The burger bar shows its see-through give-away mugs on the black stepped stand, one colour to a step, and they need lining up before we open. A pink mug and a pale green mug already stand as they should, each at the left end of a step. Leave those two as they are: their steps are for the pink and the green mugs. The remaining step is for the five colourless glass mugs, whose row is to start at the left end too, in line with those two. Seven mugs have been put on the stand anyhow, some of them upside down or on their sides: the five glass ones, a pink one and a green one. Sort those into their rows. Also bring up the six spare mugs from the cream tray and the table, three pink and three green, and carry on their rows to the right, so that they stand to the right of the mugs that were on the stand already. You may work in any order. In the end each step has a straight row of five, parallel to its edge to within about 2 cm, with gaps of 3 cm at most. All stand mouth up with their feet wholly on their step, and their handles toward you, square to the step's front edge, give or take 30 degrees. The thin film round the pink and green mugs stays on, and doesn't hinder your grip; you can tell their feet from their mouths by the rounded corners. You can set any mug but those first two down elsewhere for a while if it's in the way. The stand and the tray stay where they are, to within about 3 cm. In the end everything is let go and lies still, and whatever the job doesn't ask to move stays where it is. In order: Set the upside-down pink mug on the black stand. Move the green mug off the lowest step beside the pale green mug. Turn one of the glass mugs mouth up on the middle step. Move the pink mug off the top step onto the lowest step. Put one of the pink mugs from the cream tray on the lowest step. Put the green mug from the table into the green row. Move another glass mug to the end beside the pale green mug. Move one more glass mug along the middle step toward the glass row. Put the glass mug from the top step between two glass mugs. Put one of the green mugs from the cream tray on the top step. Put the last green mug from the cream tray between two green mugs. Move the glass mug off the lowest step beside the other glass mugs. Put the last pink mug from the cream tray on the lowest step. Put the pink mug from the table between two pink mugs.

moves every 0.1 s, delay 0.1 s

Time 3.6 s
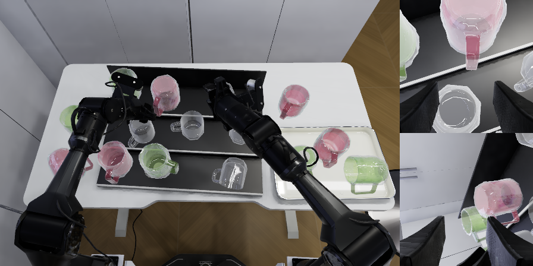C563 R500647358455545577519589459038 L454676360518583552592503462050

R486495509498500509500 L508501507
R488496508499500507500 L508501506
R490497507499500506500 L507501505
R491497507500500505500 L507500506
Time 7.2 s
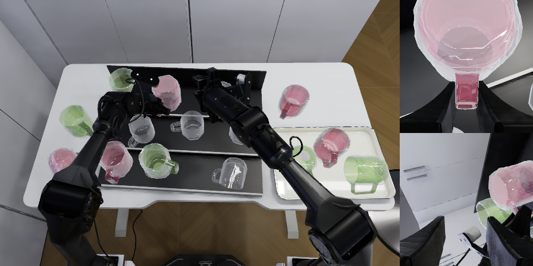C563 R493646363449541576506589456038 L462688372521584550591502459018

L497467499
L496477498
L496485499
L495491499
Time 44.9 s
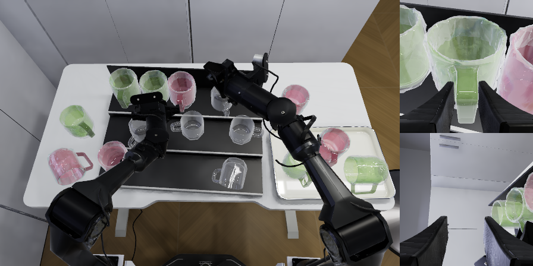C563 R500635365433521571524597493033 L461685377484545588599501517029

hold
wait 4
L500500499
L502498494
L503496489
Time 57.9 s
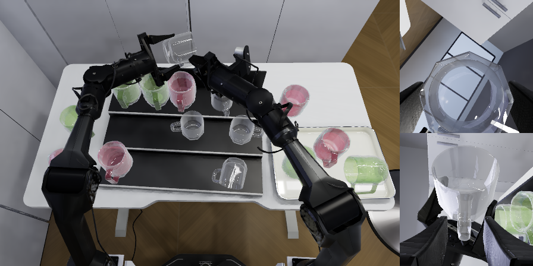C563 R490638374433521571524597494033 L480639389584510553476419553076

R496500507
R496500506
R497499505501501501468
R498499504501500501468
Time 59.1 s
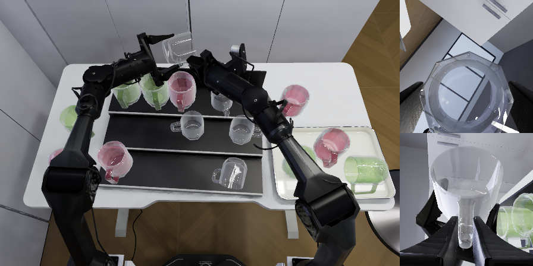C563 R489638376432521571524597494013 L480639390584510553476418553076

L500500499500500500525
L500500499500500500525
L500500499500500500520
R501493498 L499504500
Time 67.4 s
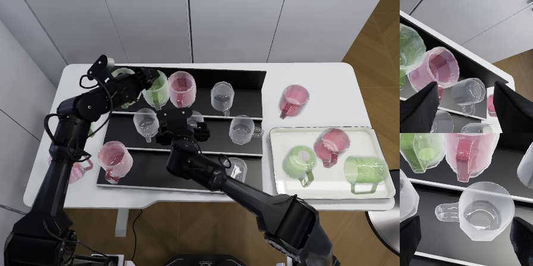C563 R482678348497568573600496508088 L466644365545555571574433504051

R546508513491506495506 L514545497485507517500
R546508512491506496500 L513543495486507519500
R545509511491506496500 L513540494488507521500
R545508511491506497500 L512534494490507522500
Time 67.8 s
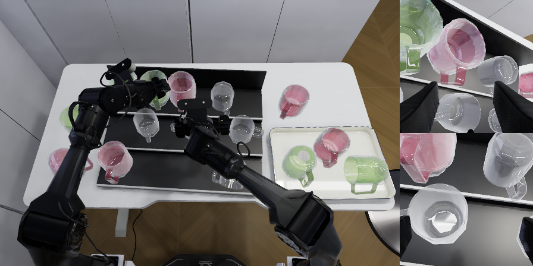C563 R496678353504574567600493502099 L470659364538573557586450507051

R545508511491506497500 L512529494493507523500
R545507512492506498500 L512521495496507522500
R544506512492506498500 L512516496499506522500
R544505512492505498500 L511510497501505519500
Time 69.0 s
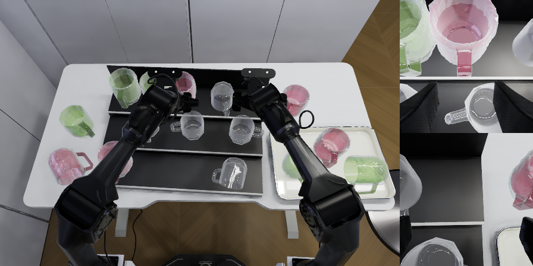C563 R538676368513584553599492489099 L480672364505584555600499493051

R538504517496500501500
R538505516496500502500 L500500498
R539506515497500502500 L501500497
R538509514497500502500 L501500497
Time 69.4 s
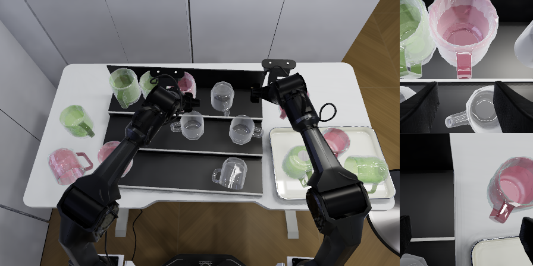C563 R553675374512585551599493488099 L481673364503583556600501493051

R537511513498500502500 L501501498
R532511511 L499501498
R527511510499500502500 L499501498
R521512508
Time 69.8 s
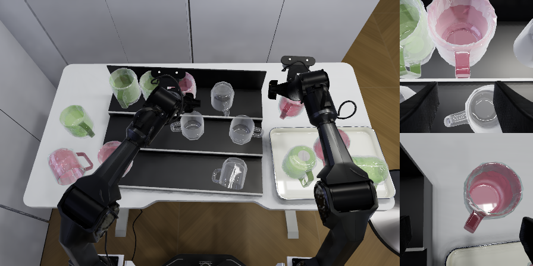C563 R565677376511586550599494487099 L481673364503583556600501493051

R518513507
R514513506499500502500
R512514505
R510515504
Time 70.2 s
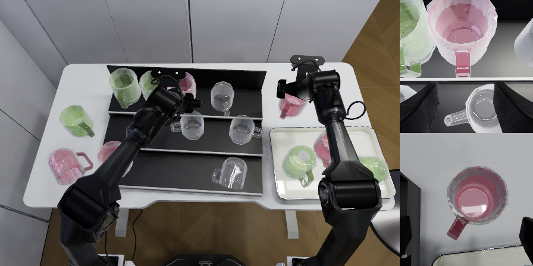C563 R570678378511586550599495487099 L481673364503583555600501493051

R508514504
R507514504499501502500
R507514504
R506515505
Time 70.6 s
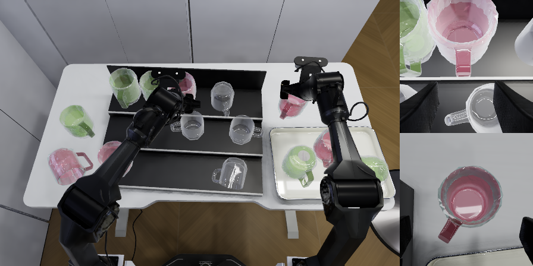C563 R573680378511586550599495487099 L481673364503583555600502493051

R505515505
R503513504
R502511503
R501509502
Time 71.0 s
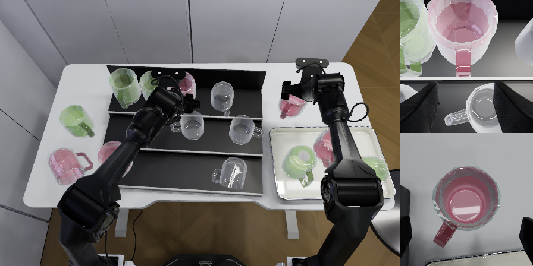C563 R574682379511586550599495487099 L481673364503583555600502493051

R501509502
R501507501
R500504501
hold
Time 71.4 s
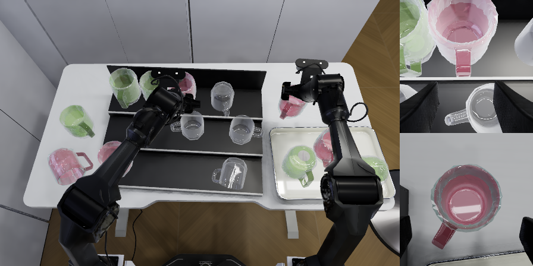C563 R574684379510586550599496486099 L481673364503583555600502493051

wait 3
L500508506
L500517512
L500525518
L500531522500499500500
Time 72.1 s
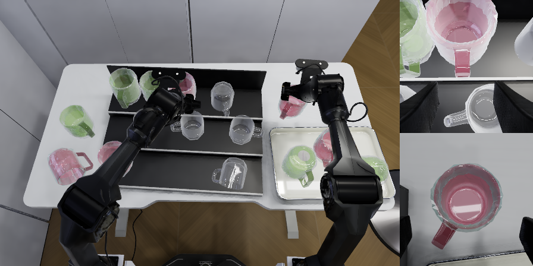C563 R574684379510586549599496486099 L481675365503583555600501492051

L498530521
L498525518
L498517514500499500486
L498512511501499500486
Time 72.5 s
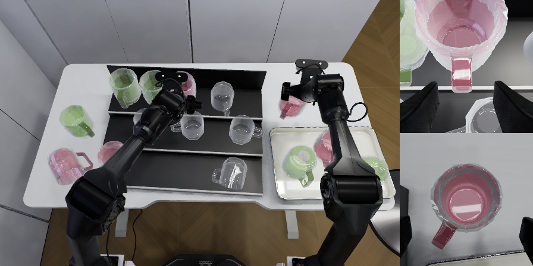C563 R574684379510586549599496486099 L481683369502584555600502493047

L498508509501499500460
L499506507501499499462
L498505506500499500478
L498505505500500500483
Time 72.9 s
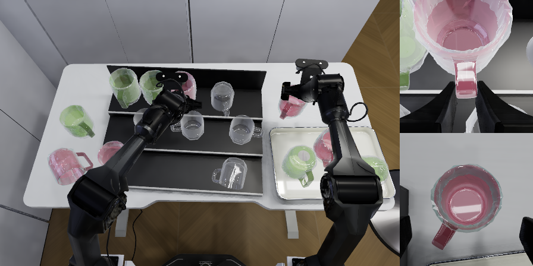C563 R574684380510586549599496486099 L481685370502583555600502493018

L498499505500500500483
L498493505500500500483
L498481504
L499470502
L500466501
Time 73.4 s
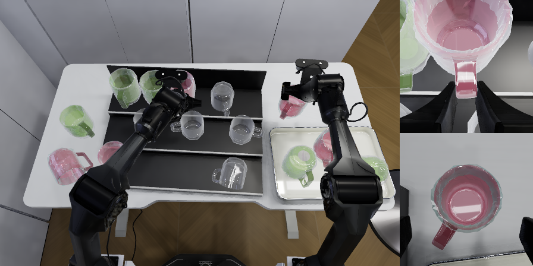C563 R574684380510586549599496486099 L481681371501584554600502494018

L500468501
L499480501
L499491501
L500497502
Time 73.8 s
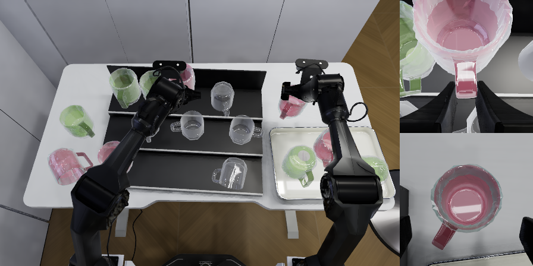C563 R574684380510586549599496486099 L481674371501584555600502494018

L501497502
L501496502
L501495502
L500496502
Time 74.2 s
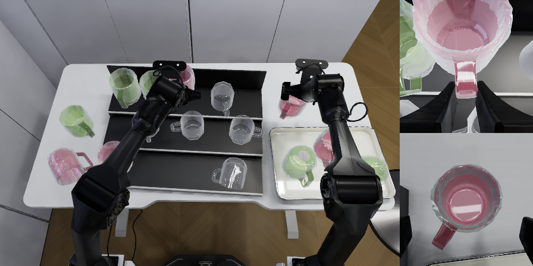C563 R574684380510586549599496486099 L481674371501584554600502494018

L500497502
hold
hold
hold
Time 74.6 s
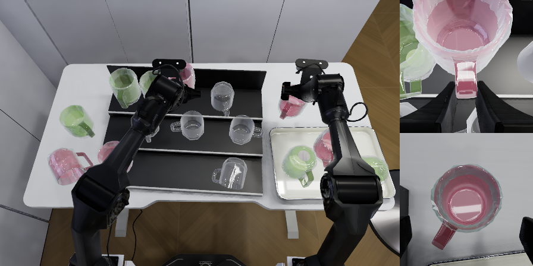C563 R574684380510586549599496486099 L481673372502583555600502494018

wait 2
R501511506 L500498498
R502521512 L500496496
R502529517 L500492483501500499490
R503531520 L500487472
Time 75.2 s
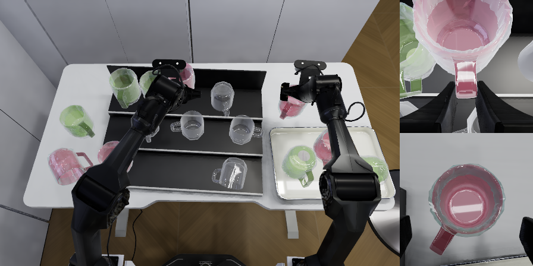C563 R575690382510587549599496487099 L480673371501584554600502494018

R503529519 L498485463
R504526518 L499484461502499499490
R504520516 L497486460
R503515514 L494489460
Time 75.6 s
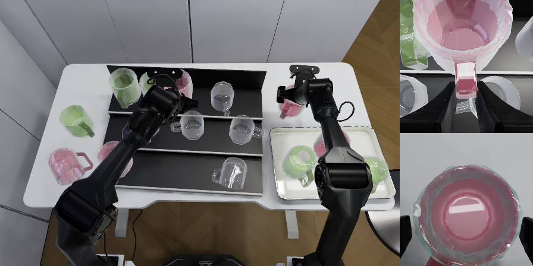C563 R575699387510587548599496487099 L479669359502584554600501494018

R503509510 L492492460
R502505508 L491494461
R502502505502500500460 L491496461
R502500504502501500460 L491498461501500500490
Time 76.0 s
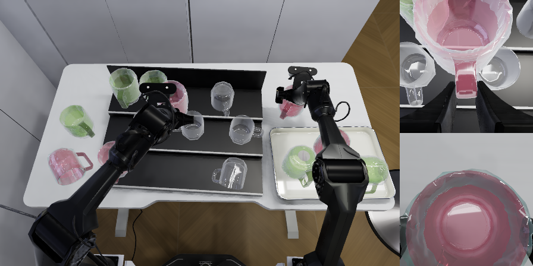C563 R576704389510587548599496487086 L475667344501584554600502495018

R501499503501501500460 L491502461
R501499502501500500460 L490505461
R501499502501500500460 L490509461
R501499501 L491511462
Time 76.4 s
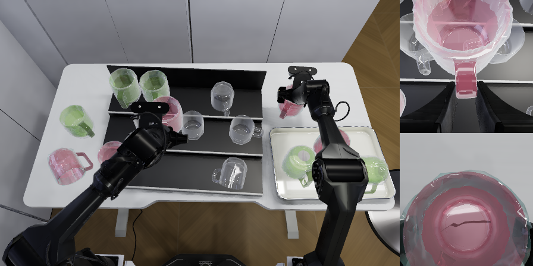C563 R576704390510587548599496487086 L472668330501585553600502495018

R501493501 L491515464501500500490
R501487501 L490517465
R501476500 L489521468
R501467498 L487524471
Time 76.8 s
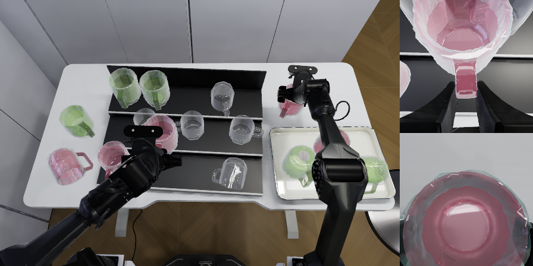C563 R576702390510587549599496486086 L468674318501585553600502495018

R500465497 L485528477502501500490
R500466497 L483530481
R500476497 L481531489
R500485497 L480530494502502500490
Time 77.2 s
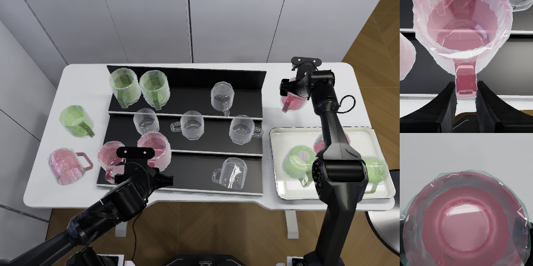C563 R576693391510587549599496486086 L462683311501585553600503494018

R500491497 L482526499
R500492497 L483523501
R500492498 L487519502
R500492498 L489516502
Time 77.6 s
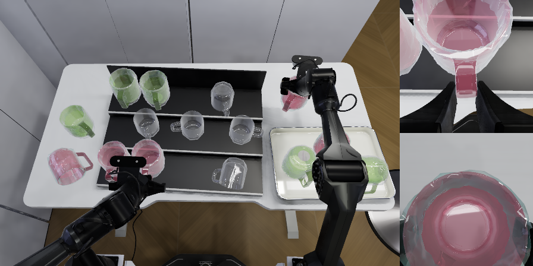C563 R576693390510587548599496486086 L456691310501585553600502494018

R500492498 L492514501
R500493499 L493512501
R501495500 L495511500
R501498500 L496510500
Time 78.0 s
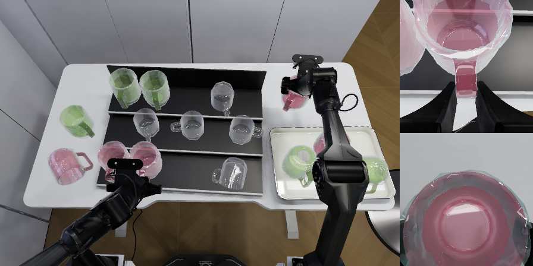C563 R576691390510587549599496486086 L453696311502584553600502494018

L497509500
L497509501
L498510501
L498511500
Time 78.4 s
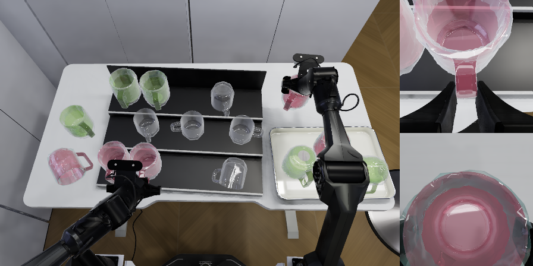C563 R576691390510587549599496486086 L453697311503584554600501493018

L498510499
L498509498
L497508497
L497508497
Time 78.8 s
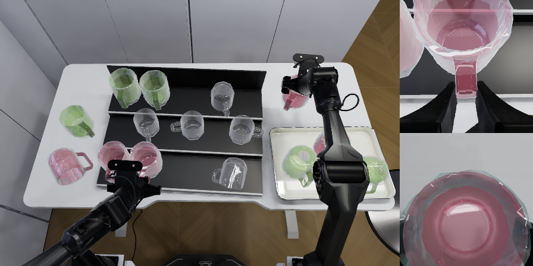C563 R576691390510587549599496486086 L453698312503583556600501492018

L497508497
L497508497
L498508497
L498507497
L497507496
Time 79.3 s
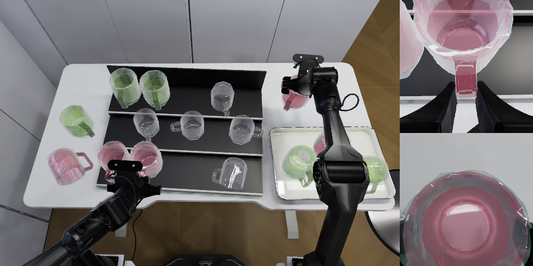C563 R576691390510587549599496486086 L453698312504583556600501492018

L497507496
L497507497
R496490498502499500490 L497504497498500501522
R492481496503498500490 L497500496498500501522
R484471492506496500490 L498500496498500501517
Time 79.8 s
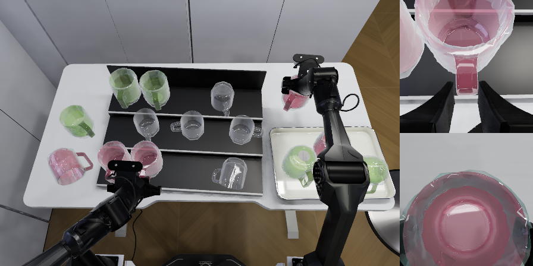C563 R576689389510586550599496486086 L453699311503583555600501492037

R476466489507495500490 L499497499
R472465487507493500490 L500495500
R467467487507492500490 L500493499
R466470485507492500490 L500491498
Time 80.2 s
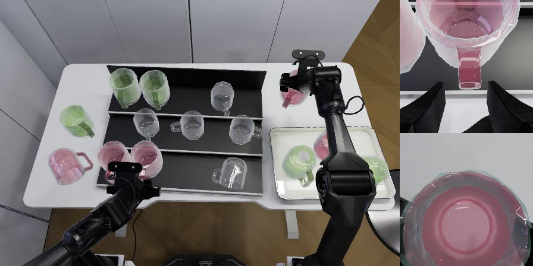C563 R569677385507582556600497492086 L452700310502584554600502493039

R467473485506492500490 L501489497
R466477484505492501490 L500484498
R465480484504492501490 L500479499
R463484483503492500490 L498475500502499499500
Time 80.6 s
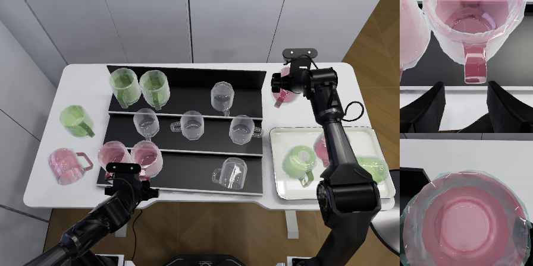C563 R559669379502579561600498500086 L451698309501585553600503493039

R461487483503492500490 L496473501
R460489482502492500490 L488470507501496499500
R461491482501492500490 L482467514501494499500
R462493481500492500490 L479468517501493499500
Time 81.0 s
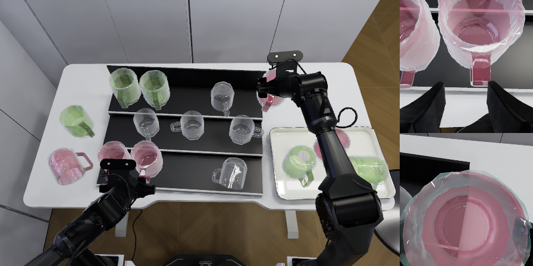C563 R546664373495578562599498510086 L448691311499585553600503498039

R463495480499492500490 L480471518502493499500
R464498478498492499490 L480477518501493500500
R464500477498492499490 L480481518501493500500
R464501476497493499490 L480485519501491500500
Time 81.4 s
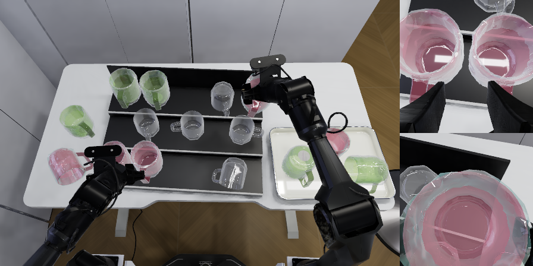C563 R535662368489578562598499519086 L441685317495584554600502507039

R464502476497493499490 L481488520501490500500
R465502475497493499490 L481491522501488499511
R466503474497493498490 L481493523501487499511
R467503474497494498490 L480494523501485499505
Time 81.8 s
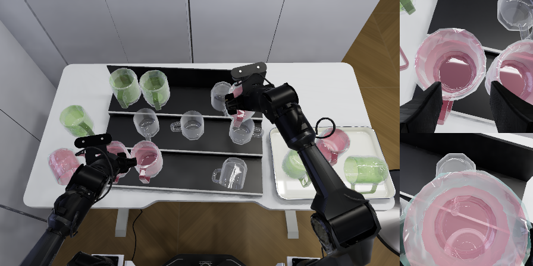C563 R521662359483580558596499529086 L434684324487585551598503521049

R467504473497494498490 L480494524502485499500
R468505473498494498490 L479494525502484500500
R468505473498494498490 L479494525502484500500
R468507473498495499490 L479495525502484500500
